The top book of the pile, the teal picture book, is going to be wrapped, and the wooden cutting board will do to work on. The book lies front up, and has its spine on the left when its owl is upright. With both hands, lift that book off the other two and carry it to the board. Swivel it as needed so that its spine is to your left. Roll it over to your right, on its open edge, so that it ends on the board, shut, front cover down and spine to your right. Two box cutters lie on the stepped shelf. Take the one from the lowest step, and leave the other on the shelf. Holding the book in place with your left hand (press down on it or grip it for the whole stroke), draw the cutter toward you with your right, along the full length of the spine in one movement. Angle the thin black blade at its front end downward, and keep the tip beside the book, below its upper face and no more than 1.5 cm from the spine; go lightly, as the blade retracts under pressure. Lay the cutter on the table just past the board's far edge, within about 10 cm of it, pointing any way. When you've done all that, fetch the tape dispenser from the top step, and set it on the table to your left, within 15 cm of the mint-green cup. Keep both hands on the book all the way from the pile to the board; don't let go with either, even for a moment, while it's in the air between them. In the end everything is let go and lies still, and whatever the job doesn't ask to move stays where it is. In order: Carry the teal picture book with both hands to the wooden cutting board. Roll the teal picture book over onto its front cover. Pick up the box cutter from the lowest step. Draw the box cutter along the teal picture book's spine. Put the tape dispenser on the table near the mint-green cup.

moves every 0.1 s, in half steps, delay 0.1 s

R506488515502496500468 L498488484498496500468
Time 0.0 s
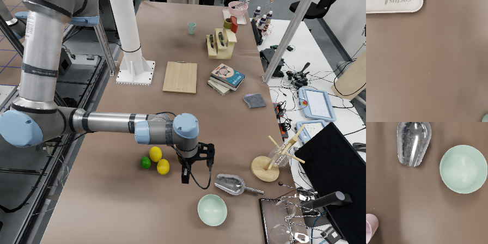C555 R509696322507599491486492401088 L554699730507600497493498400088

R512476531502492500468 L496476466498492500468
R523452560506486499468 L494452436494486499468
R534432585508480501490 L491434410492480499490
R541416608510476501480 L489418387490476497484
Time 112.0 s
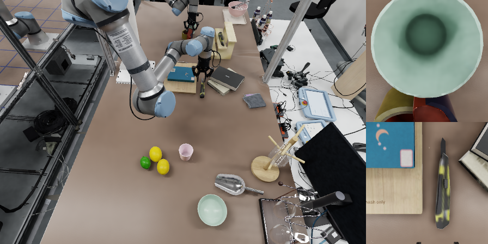C555 R536716484499599489600500492043 L524738657491594467597500475041

L500508498
L500508498
L502508498
L502508498
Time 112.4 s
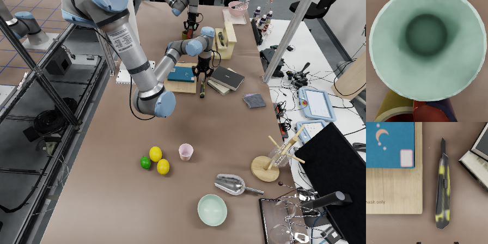C555 R536716484499599489600500492043 L523739657491594467597500475041

L502508498
L500506496
L500504496
hold
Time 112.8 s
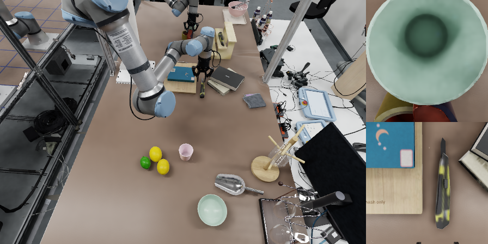C555 R536716484499599489600500492043 L524740657491594467597500475041

hold
hold
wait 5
L502500500500500500522
L502500498498500500523
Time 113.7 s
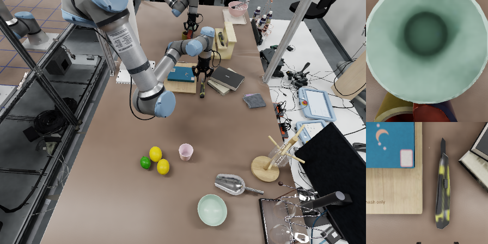C555 R536716484499599489600500492043 L523740657491594467597500475041

L502482500498500500523
L502464502498500500523
L502438504500500498516
L503418506
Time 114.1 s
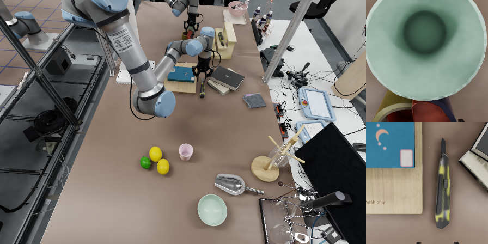C555 R536716484499599489600500492043 L524738656491594466597500475064

L501390506
L500370504
L498356500
L498348498
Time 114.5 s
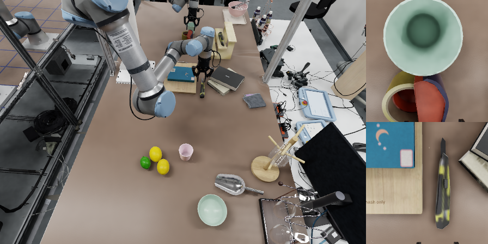C555 R536716484499599489600500492043 L524726657492594466597500475064

L496364498
L496380498
L496416500
L498446500
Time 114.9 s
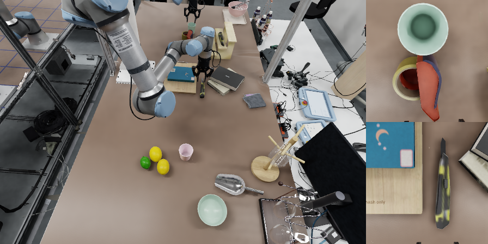C555 R536716484499599489600500492043 L524710656492594467597499475064

L498470502
L498484502
L498492502
L500496502
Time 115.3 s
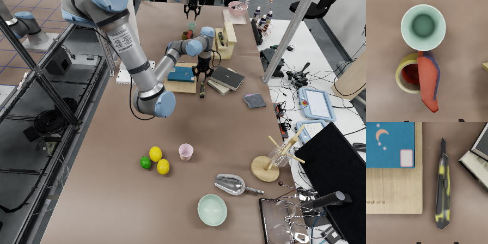C555 R536716484499599489600500492043 L524705656492594467597499475064

hold
hold
hold
hold
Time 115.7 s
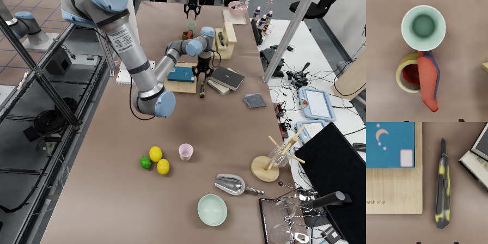C555 R536716484499599489600500492043 L524705657492594467597499475064

hold
hold
hold
hold
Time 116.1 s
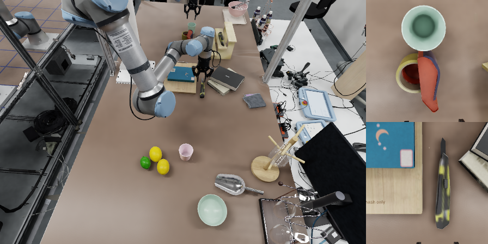C555 R536716484499599489600500492043 L524705657492594467597499475064

hold
hold
hold
hold
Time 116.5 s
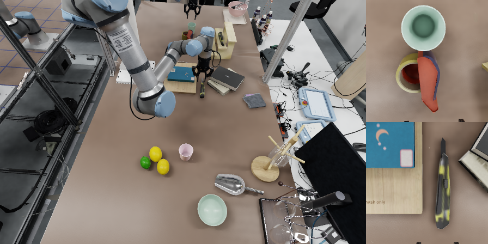C555 R536716484499599489600500492043 L524705657492594467597499475064

hold
hold
hold
hold
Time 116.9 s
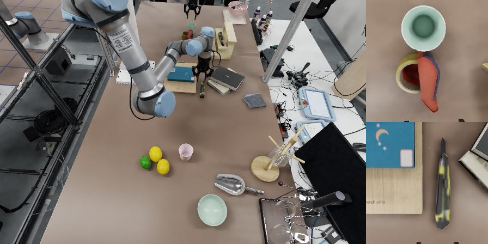C555 R536716484499599489600500492043 L524705657492594467597499475064

done
